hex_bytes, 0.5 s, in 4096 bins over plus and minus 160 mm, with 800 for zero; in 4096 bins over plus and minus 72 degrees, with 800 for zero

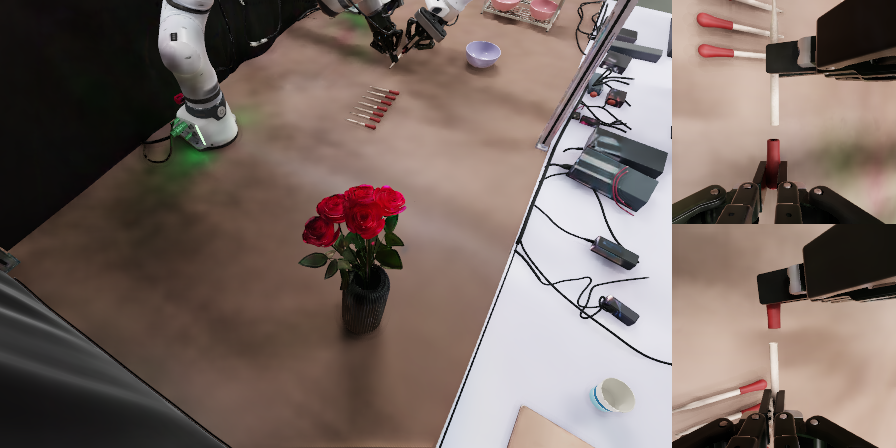R 208 748 1229, 47 84 -27, 73 -55 -41, 5. L 263 753 1305, -53 83 18, -72 -55 42, 12. Camera 869, 0 83 56, 100 0 0

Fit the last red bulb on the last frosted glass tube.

800800800800800800FFC87B8088137F97EA800FFF
